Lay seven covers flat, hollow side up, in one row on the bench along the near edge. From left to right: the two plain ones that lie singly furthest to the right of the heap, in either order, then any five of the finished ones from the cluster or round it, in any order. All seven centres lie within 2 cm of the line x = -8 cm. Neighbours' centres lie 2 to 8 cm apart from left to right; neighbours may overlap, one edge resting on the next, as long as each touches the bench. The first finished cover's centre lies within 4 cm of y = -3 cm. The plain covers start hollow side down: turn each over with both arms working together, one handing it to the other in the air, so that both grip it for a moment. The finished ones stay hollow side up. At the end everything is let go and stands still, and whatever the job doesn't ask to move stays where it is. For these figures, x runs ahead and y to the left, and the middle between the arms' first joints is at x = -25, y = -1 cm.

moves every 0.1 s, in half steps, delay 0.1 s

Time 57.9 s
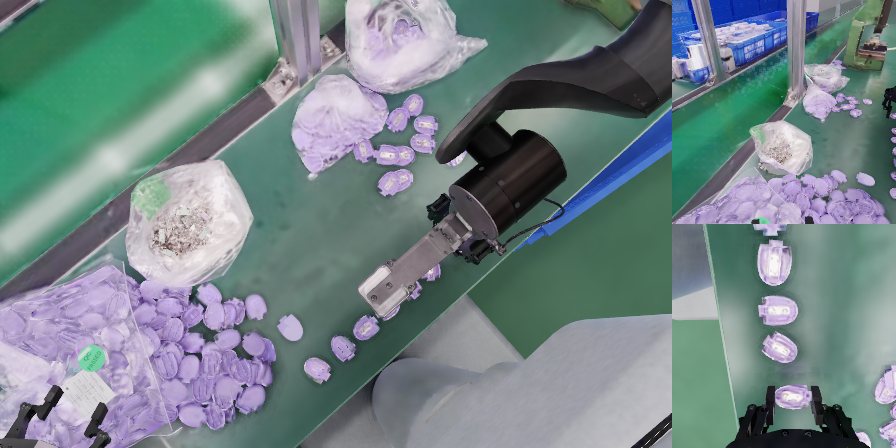C579 R540686279501600500435500576033e591584327 L436657233529542586595500468043e461592121

R511522488
R511520486
R505510494498500499514e473480500
R502504497498500499511e470468500
R497500508504498501507
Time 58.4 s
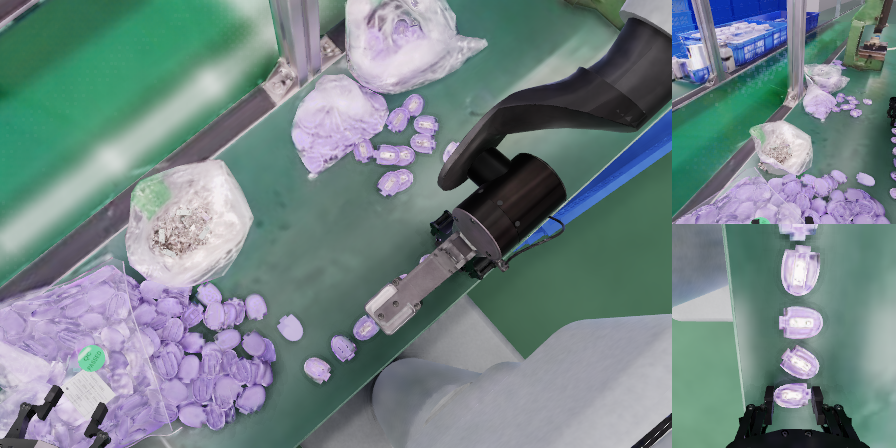C579 R542689277501600499435502576039e587584328 L436657233529542586595500468043e461592121

R498500503
hold
hold
hold
R498494503
R495486506
